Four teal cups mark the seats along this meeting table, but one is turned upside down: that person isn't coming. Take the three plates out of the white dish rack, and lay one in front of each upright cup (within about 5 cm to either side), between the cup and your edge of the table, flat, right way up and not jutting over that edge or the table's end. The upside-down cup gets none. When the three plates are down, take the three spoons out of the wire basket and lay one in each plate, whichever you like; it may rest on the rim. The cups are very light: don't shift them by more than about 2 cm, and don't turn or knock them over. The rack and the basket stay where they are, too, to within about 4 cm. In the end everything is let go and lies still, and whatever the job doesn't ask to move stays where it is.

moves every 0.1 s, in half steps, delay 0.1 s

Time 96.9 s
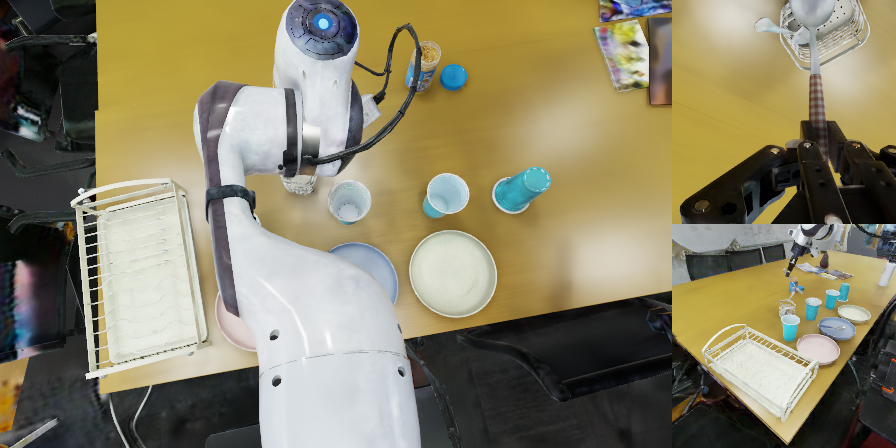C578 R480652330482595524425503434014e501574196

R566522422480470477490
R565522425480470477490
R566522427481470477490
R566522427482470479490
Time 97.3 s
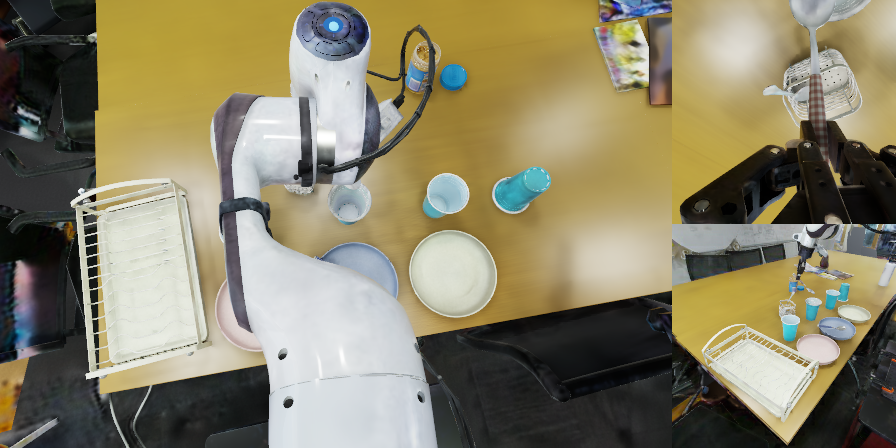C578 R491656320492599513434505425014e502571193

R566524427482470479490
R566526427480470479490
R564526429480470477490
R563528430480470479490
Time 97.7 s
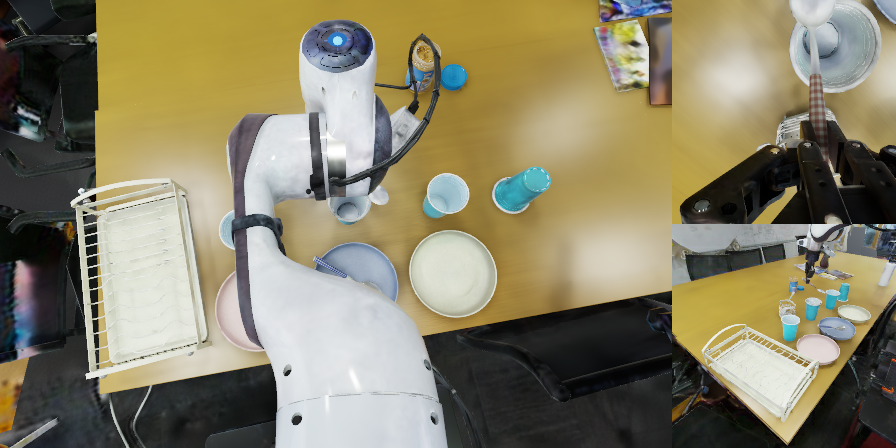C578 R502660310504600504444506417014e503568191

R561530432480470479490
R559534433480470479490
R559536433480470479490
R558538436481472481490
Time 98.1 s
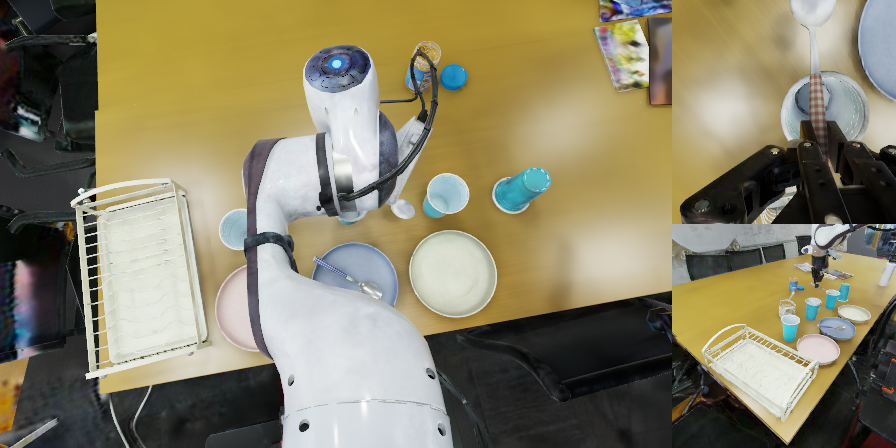C578 R513666301516599497455504411014e503567189

R556538436481472481490
R556540441487478486490
R553542444490482491490
R552544448494486496490
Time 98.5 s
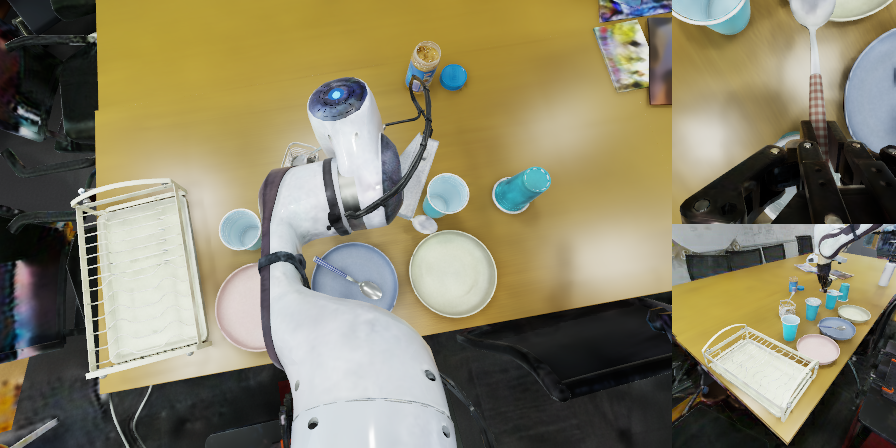C578 R522673292526596490463500407014e504565187

R553546450497488499490
R553546452501490502490
R553546452501492504490
R553546452503492503490
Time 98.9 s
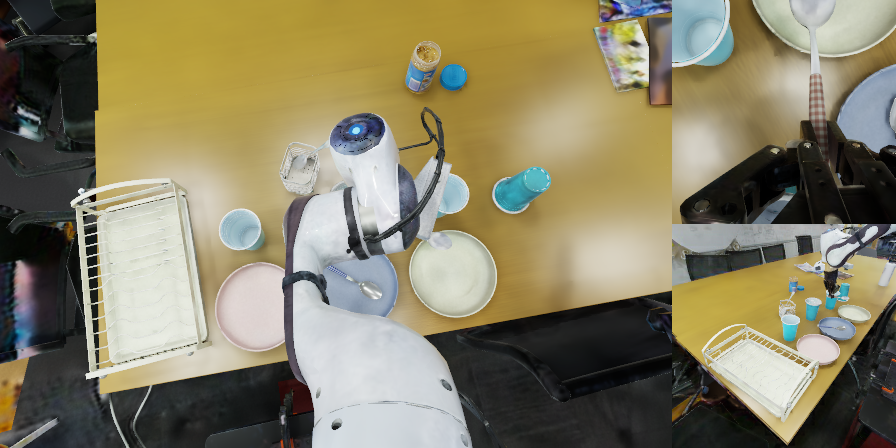C578 R531681283527596489465499406014e506564185

R552544455503494503490
R548546456503494501490
R547546458503492501490
R541544465503492501490
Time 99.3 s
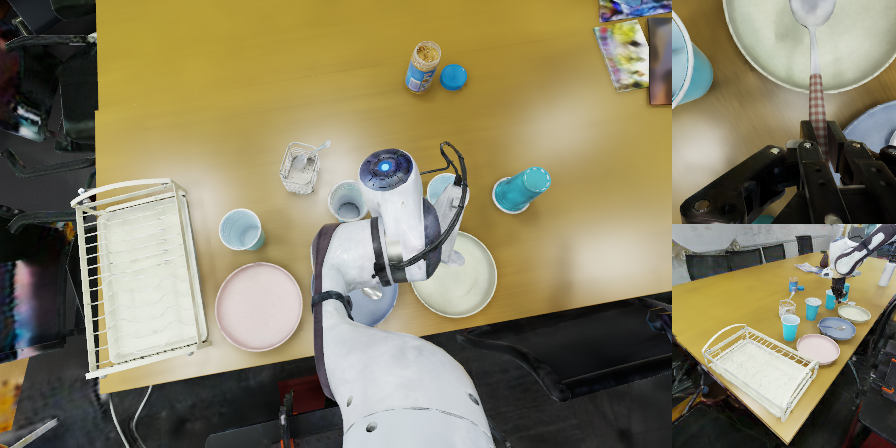C578 R540689275527596489465499406014e508563183

R538544470501492504490
R531538479501494504490
R527536486503494503490
R521534495503494501490
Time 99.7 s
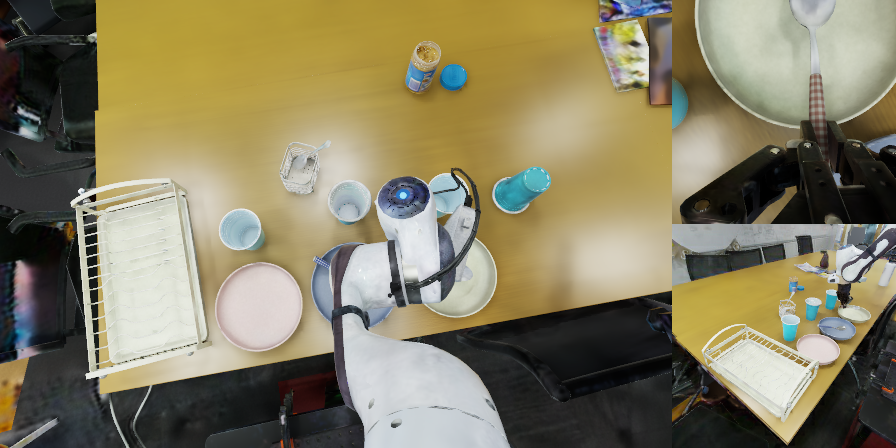C578 R545696269527596489465499406014e510562183

R517536500503492501490
R513536506503494501490
R511536513503494501490
R508530518501494502490
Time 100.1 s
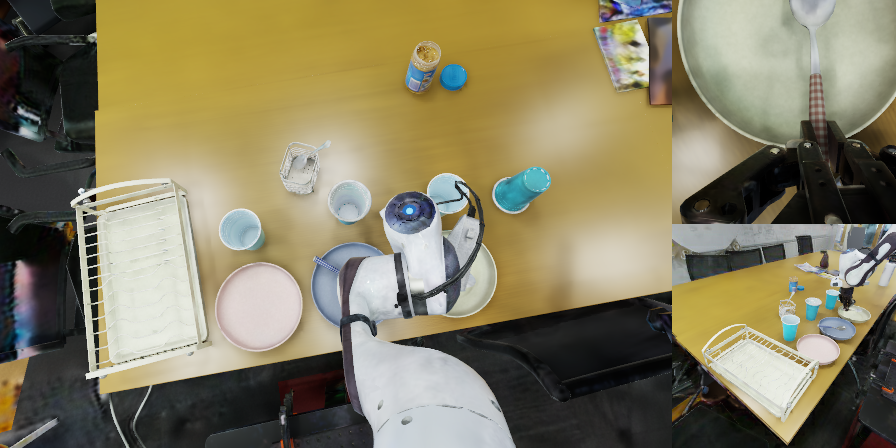C578 R547700266527596490466499406014e511563183

R505528521
R504528524
R504524524
R505524526
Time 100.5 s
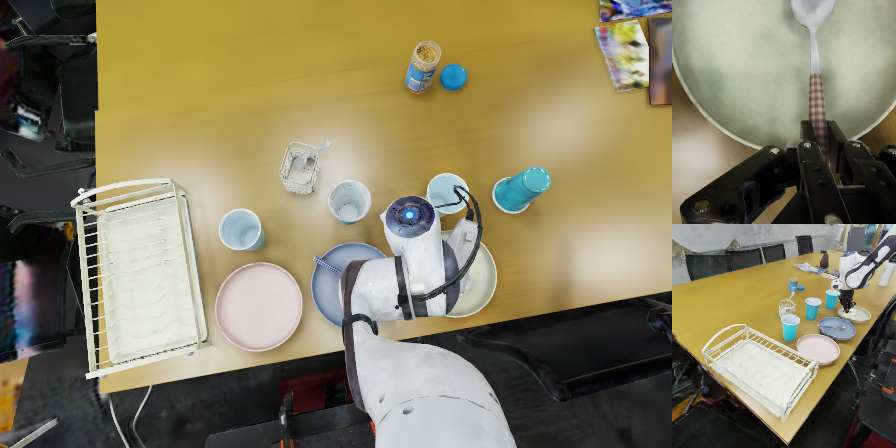C578 R547702265527596489467499406014e511564184

R507524525
R507526525
R505526526
R505522526
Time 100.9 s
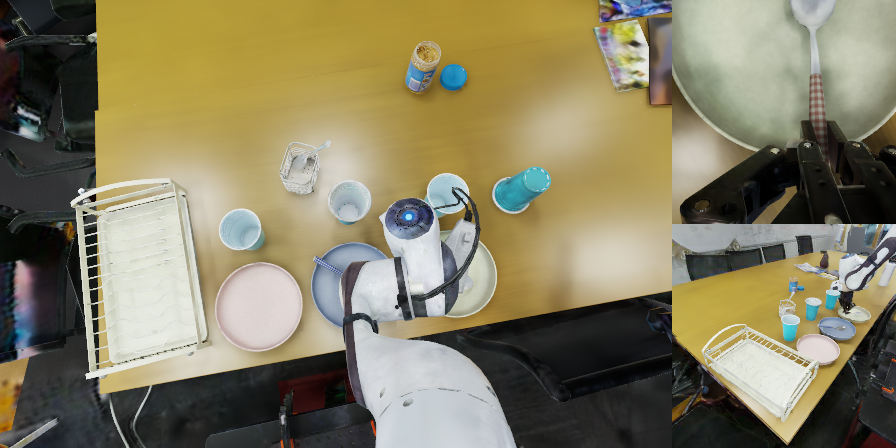C578 R548704265527596489467498406014e512565185

R505516528
R505512528
R505510528
R505508526
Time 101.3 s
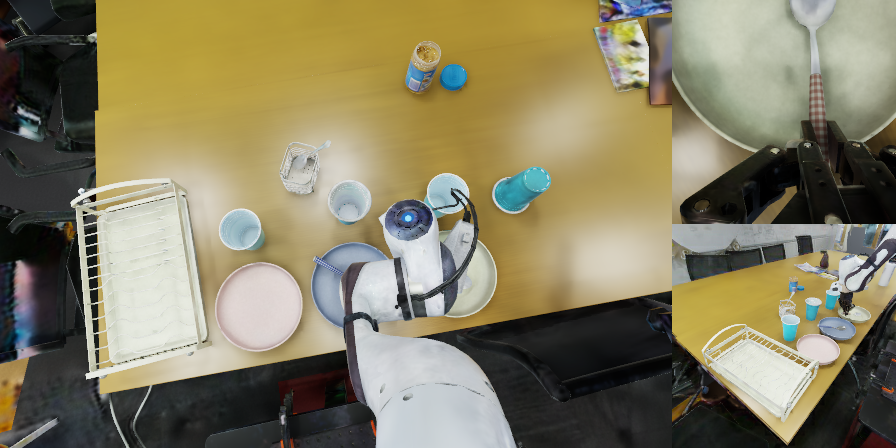C578 R548705265527596490468499405014e512566186

R505508521
R503506514
R501504508
hold
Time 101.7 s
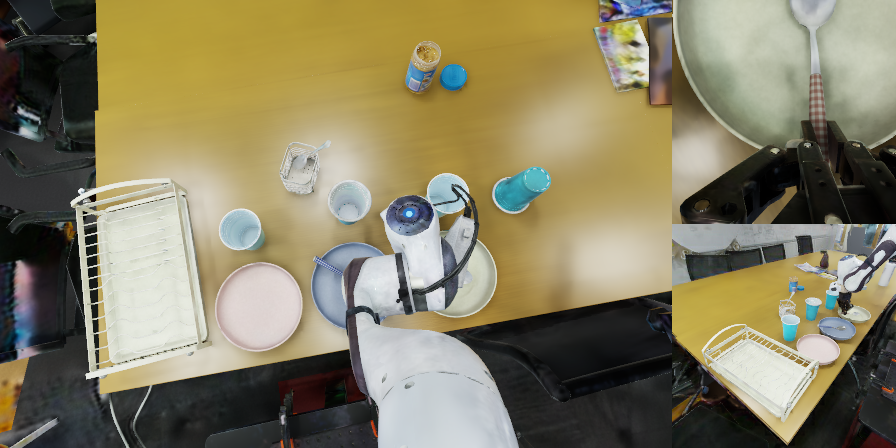C578 R548707268527596491468500405014e512567188

hold
R497496497
R499496496
R499496496
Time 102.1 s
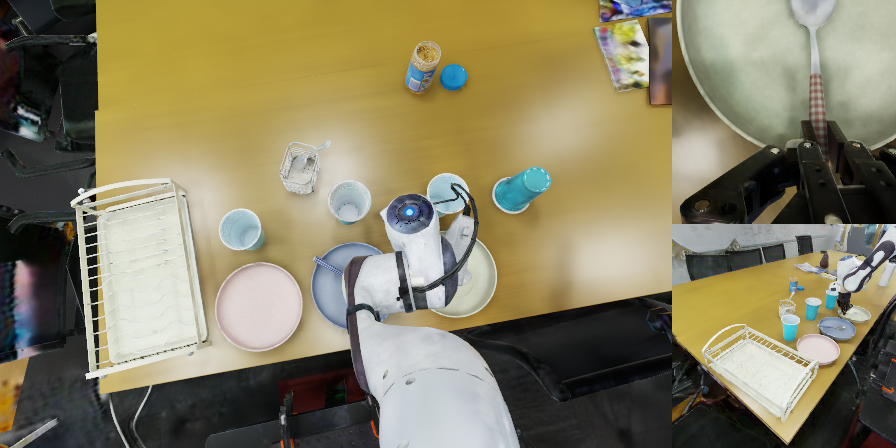C578 R548707269527596491469500405014e513567188

R499496496
R499496496
R499496496
R499496496
R499496496
R499496496500500500518
R499494496500500500518
R499494496500500500518
R498494494500500500509
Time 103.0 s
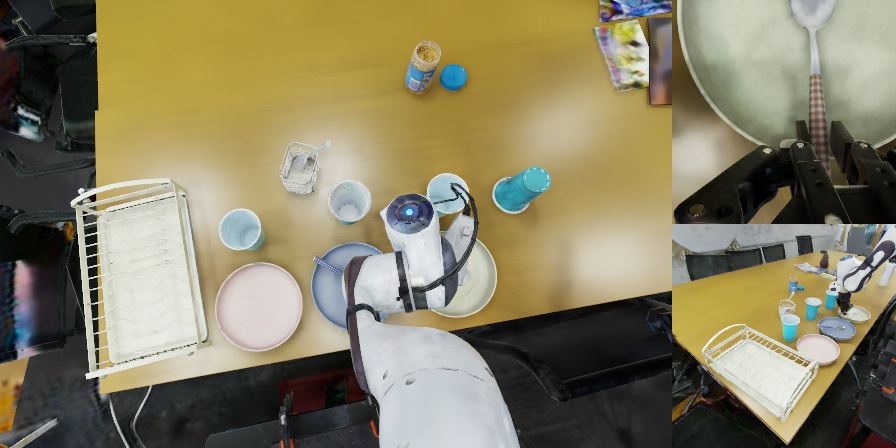C578 R548707269527596491469500405031e513567188

R496478495
R494464494
R480440503
R468422511500498500500
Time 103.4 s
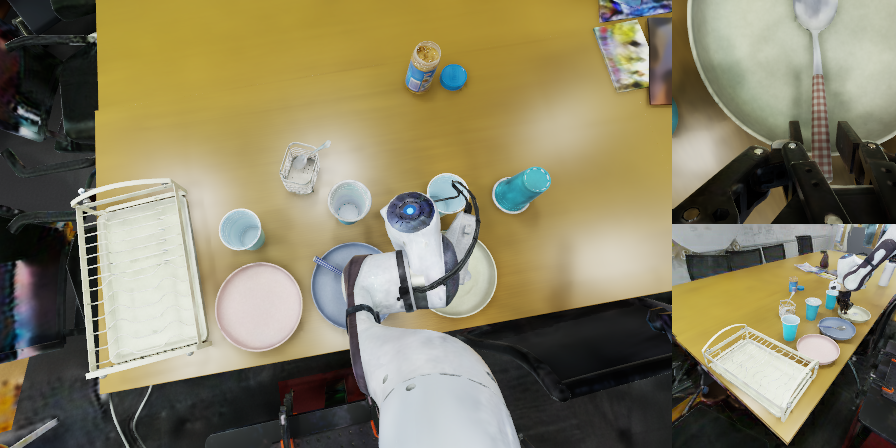C578 R548703270527596492469501405031e512565186

R455418524500494500500
R448424535502492499500
R445434542502490499500
R442444547501488497500
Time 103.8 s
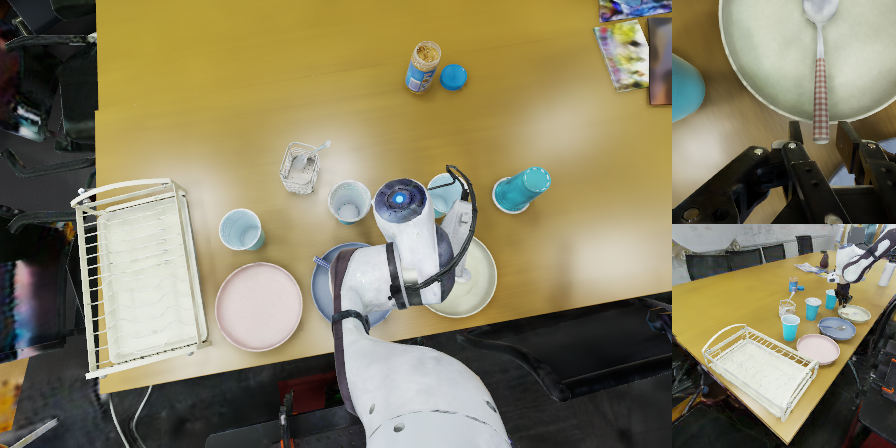C578 R542691274529596495473503404031e510562182

R442452552501486497500
R441454556501486497500
R444456559501484496500
R445456561501484496500
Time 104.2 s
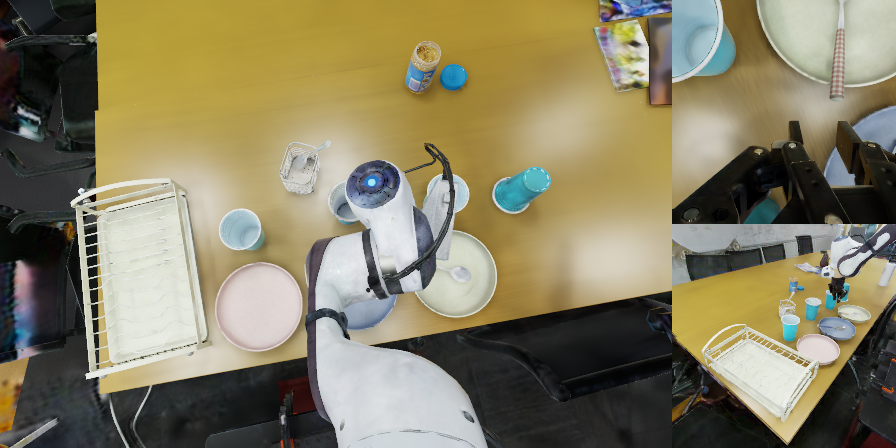C578 R533683282530595500481506402031e507560180

R446456563501484496500
R446458565502484493500
R447464567502484493500
R445468568502484493500
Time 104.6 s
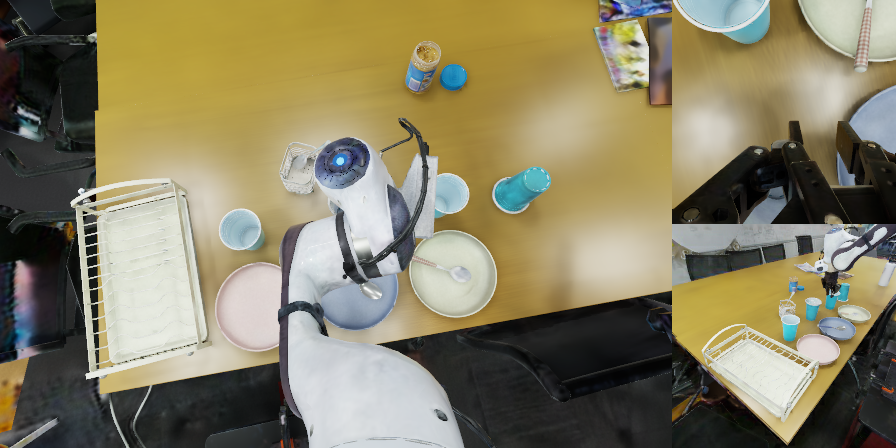C578 R525675290531595505490509401031e504561181

R443476573502484493500
R441482575500484494500
R441490580500484494500
R440494582500484494500
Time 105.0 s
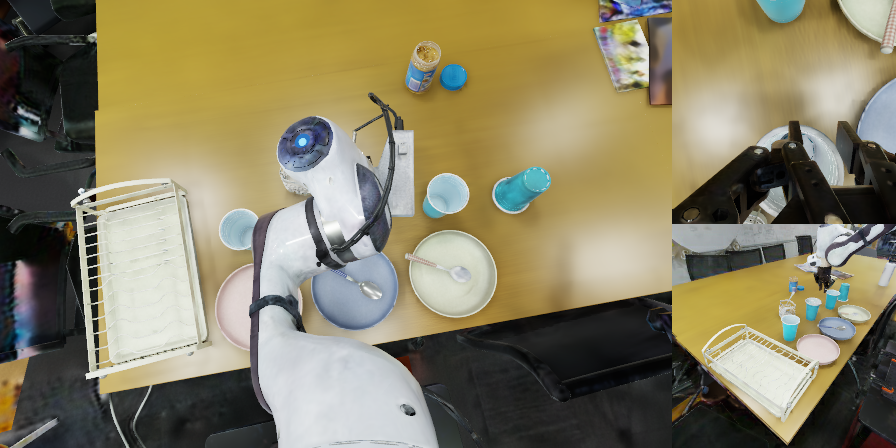C578 R516669298533594510499511401031e502562182

R440498584502484493500
R438500585502484493500
R436504585502484493500
R434508586502484493500
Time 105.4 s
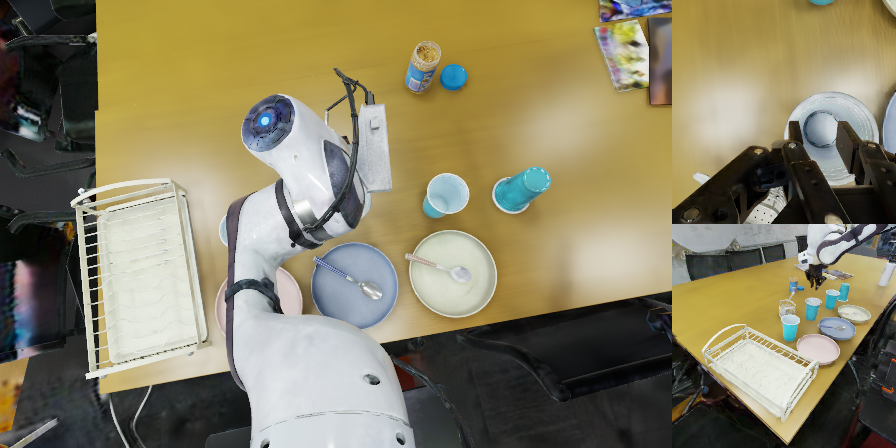C578 R507666308534593516508514401031e499565187

R435510588502486493500
R435512588500488494500
R436514585500490494500
R440514582498494494500
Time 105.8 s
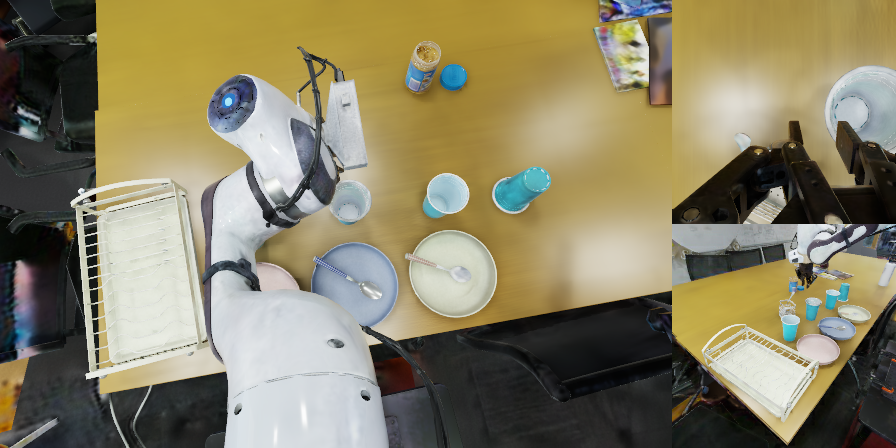C578 R498664318534592520515515402031e496570192

R455518566
R461518560
R466518556
R472518548
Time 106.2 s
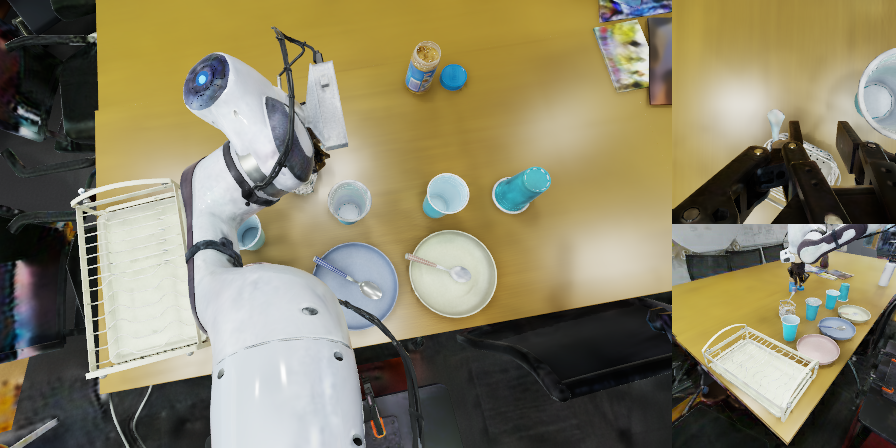C578 R492664325535592520517515403031e494576198

R471518544
R471520540
R474520534
R478526529
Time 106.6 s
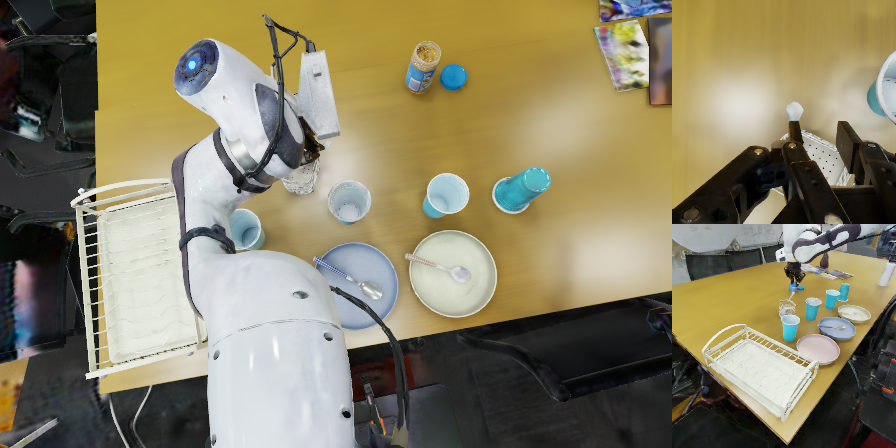C578 R489664329535591520517515403031e492580201

R484532522
R489534518
R491536516
R493536515
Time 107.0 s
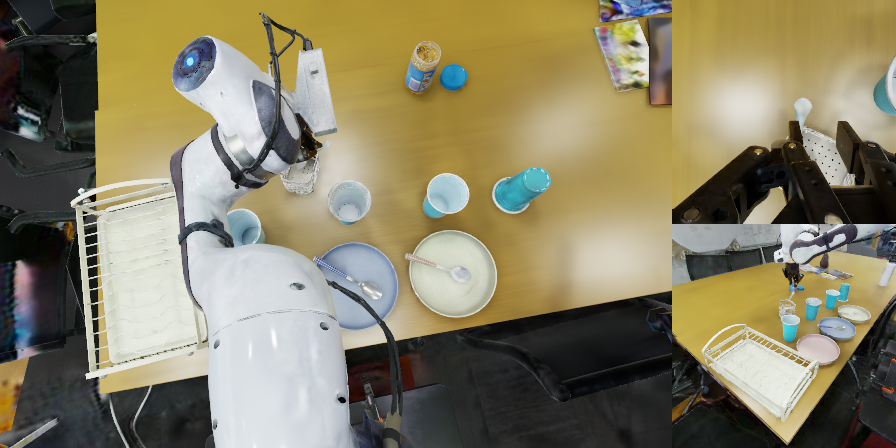C578 R489666330535592520517515403031e492582203

R492532513
R492526513
R492522513
R493520515
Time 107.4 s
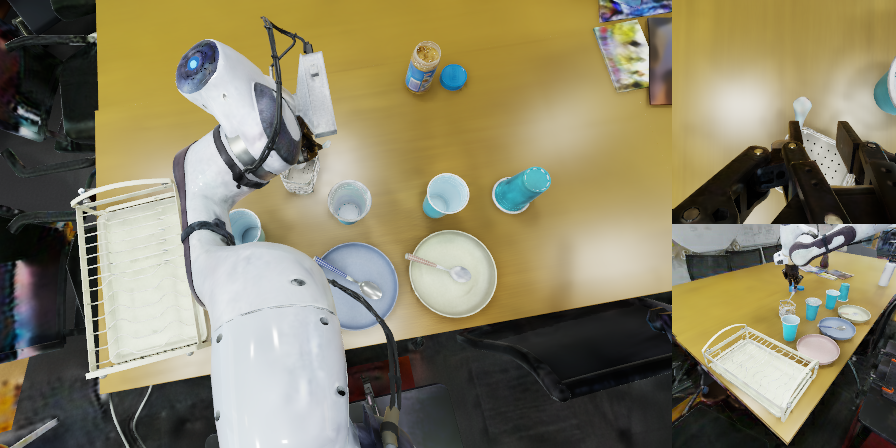C578 R489667330535592519517514402031e492583203

R493520515
R492520513
R494518513
R495512510
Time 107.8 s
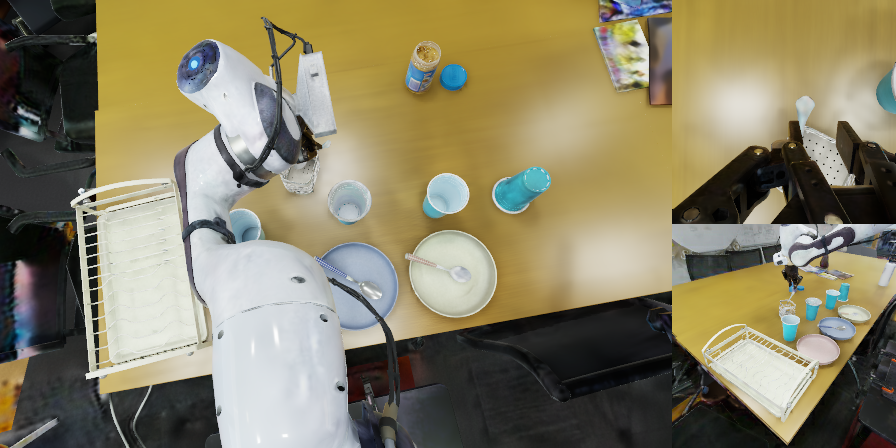C578 R488669331535592519517514402031e491585204

R498506507
hold
R504494499
R503494497
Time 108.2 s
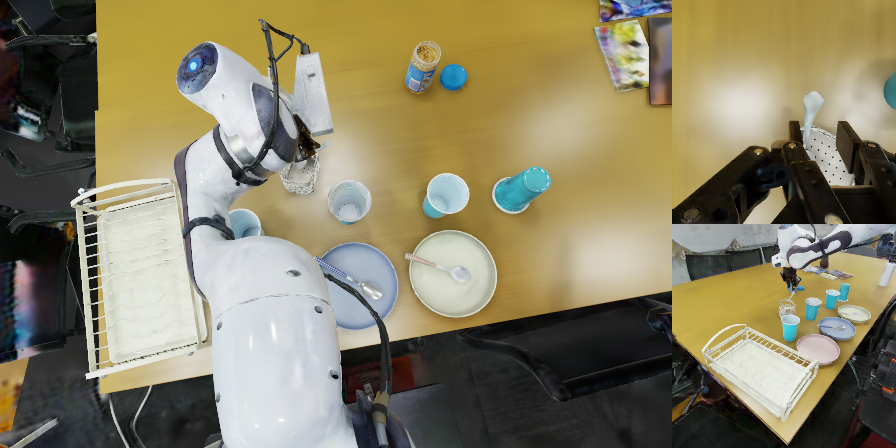C578 R487670332536591519517514402031e490587205

R502496495
R502498495
R500500494
R500500494
R500500494
R500500494
R500500494
R506518500
R512538504
R518556509
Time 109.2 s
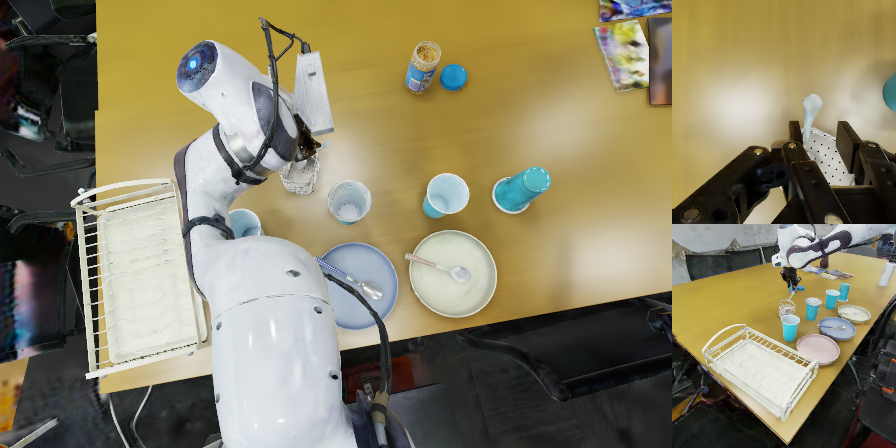C578 R488671332536591519517513402031e490587206

R520568516
R518566521
R515560526506498504500
R512546528508498504500
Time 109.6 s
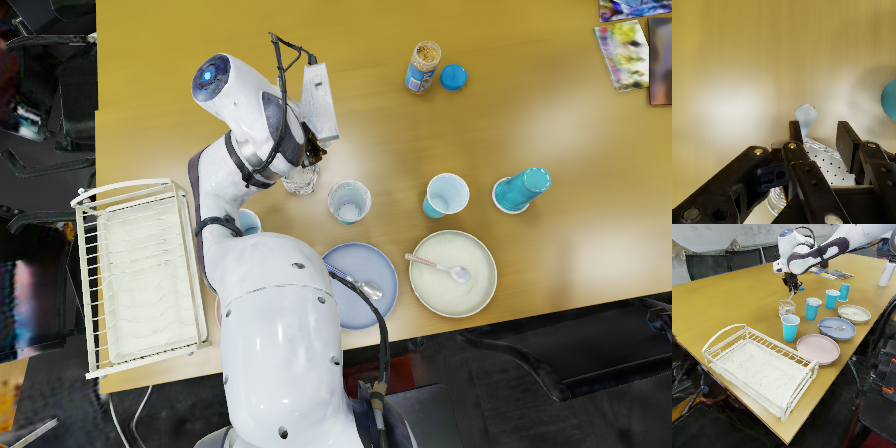C578 R491679332537591517517511402031e491590207

R509536526508498504500
R507528525506498504500
R506524523506500504500
R503518522506500504469
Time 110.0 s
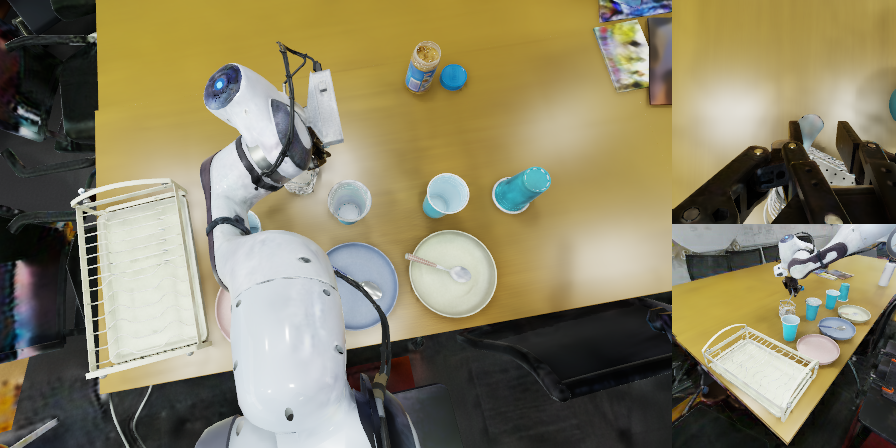C578 R493683332538591517517511402031e491592208

R502514523508500504469
R500510523508500506471
R498508524508500506481
R497510522506500506482
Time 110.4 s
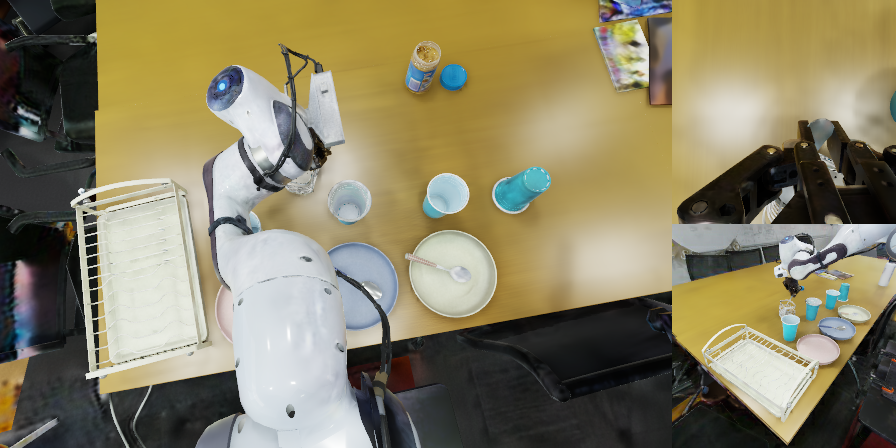C578 R493684332538591517517511402018e491592208

R497510522506500504482
R498510520506500504482
R497508516
R497508510
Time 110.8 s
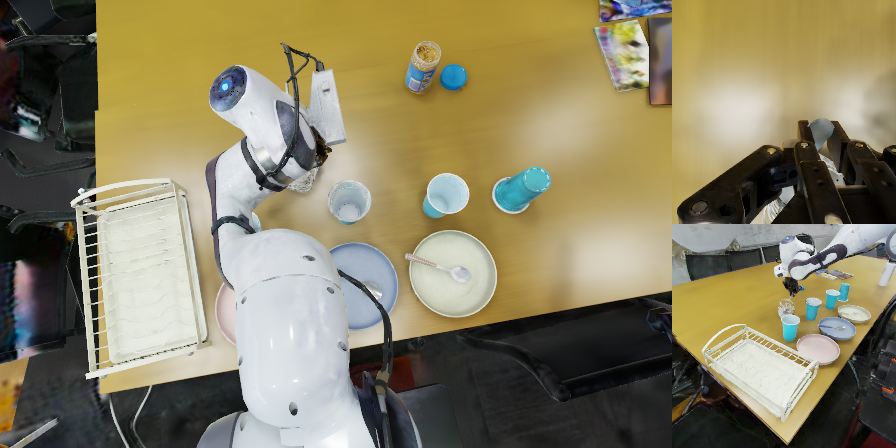C578 R493684335536591520518514403018e492593209

R495508504
R494508500
R497496499
R501484497
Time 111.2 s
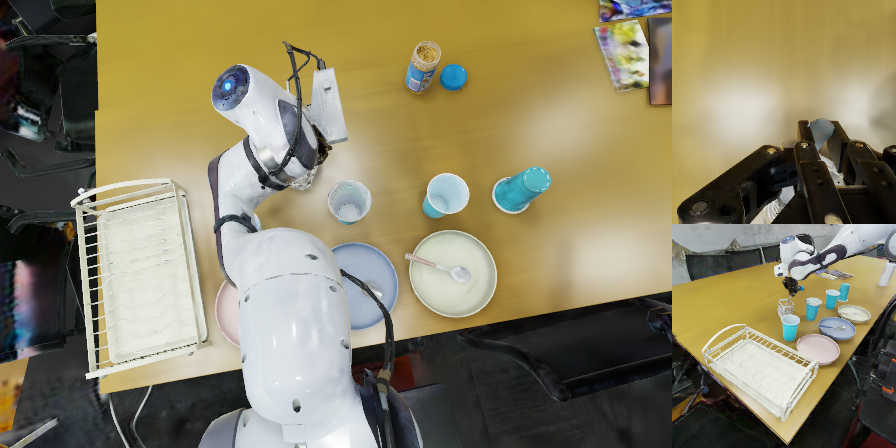C578 R493684335536591520518515403018e492593209

R505462496
R511440496
R515406495
R522376490
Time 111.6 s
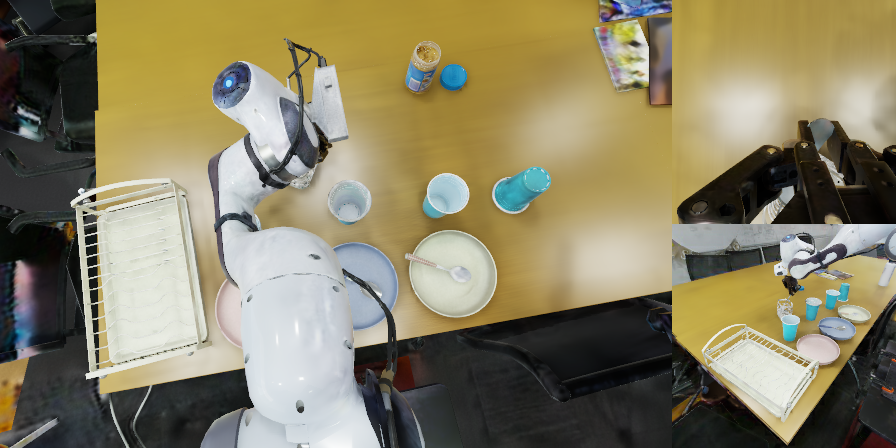C578 R494681337535591522517517403018e493593209

R523362481495498498490
R521360476493498498490
R516378471491498499490
R510396469490498501490
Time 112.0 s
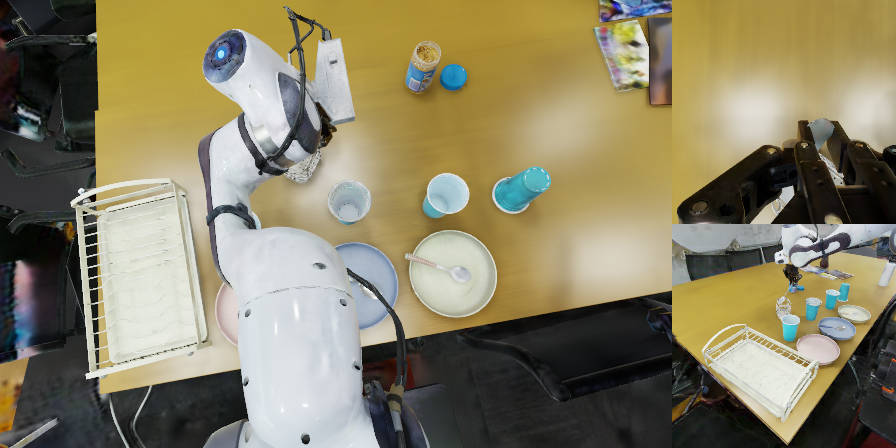C578 R497664339537590524516519403018e493589207

R504430469488496502490
R502456470488496502490
R500472470490496501490
R498478471490496501490
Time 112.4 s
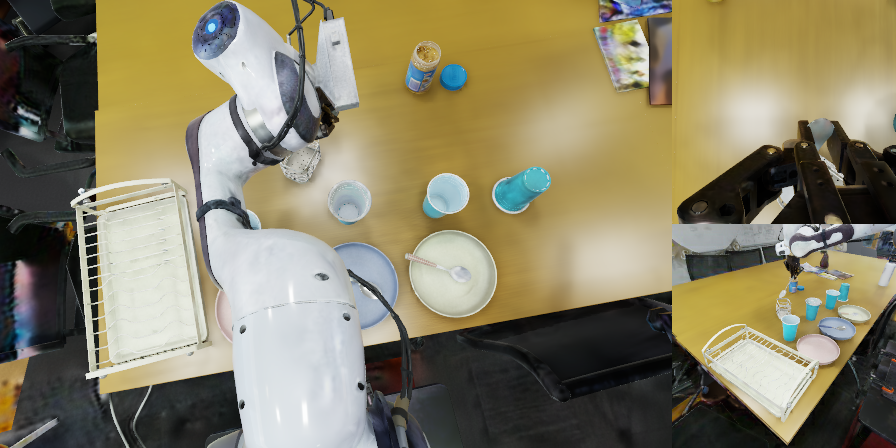C578 R498658339536590523516518403018e494587206

R498478471490496501490
R498478471490496501490
R500478475492498501490
R500480481
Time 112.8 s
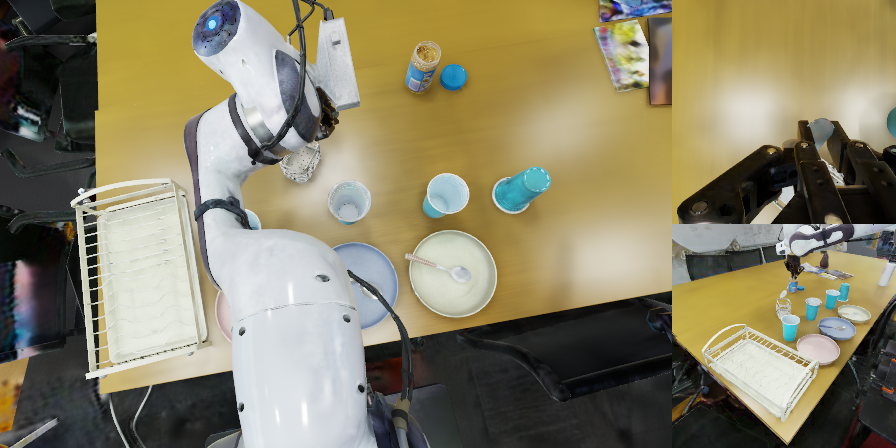C578 R498657337536591521517516403018e494587206

R500488487
R499498492
R500506494
R499508496
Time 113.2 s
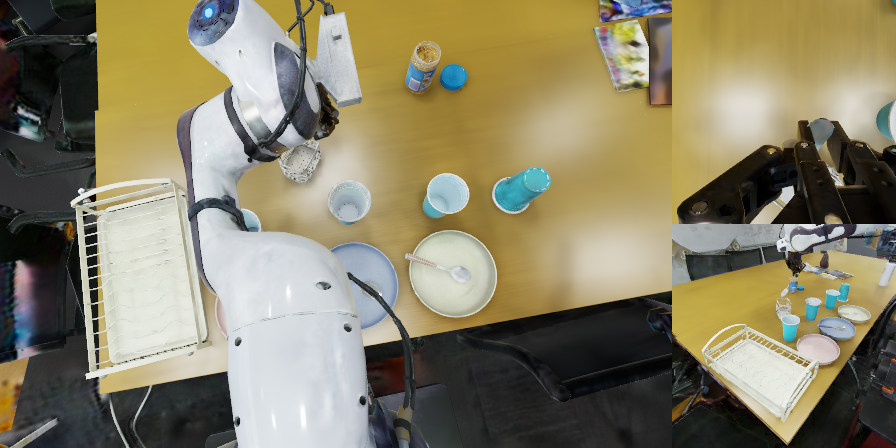C578 R498655335535591520517514403018e494585205

R499506498
hold
hold
R503496503
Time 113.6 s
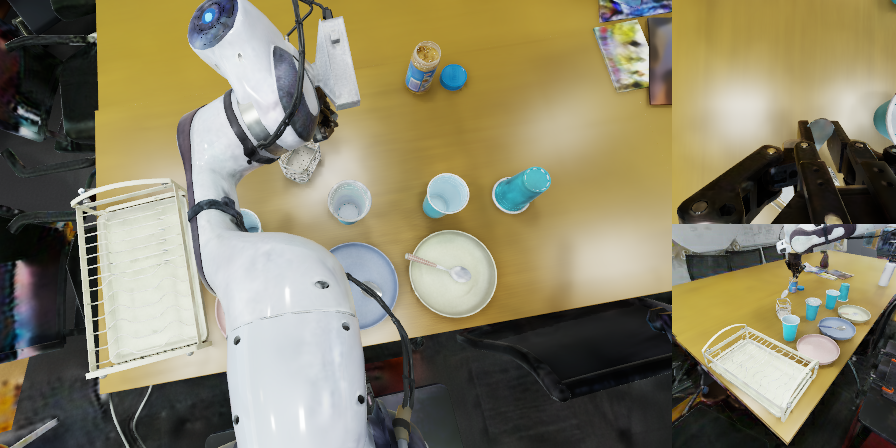C578 R497656335535592519518513402018e494585205

R503498503
hold
hold
R499502504
